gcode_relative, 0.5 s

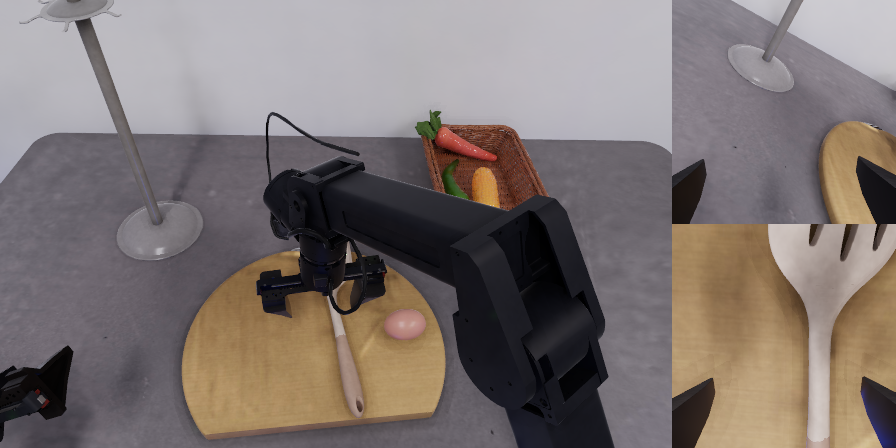R 368 -29 48, 10 4 -99, 21 -98 -2, 88. L 228 287 120, 94 -14 -30, 2 -88 48, 88. Camera -35 -59 622, 71 2 -71, 3 -100 0

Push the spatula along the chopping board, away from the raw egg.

T1 G91 G1 X-12.5 Y18.4 Z-10.5
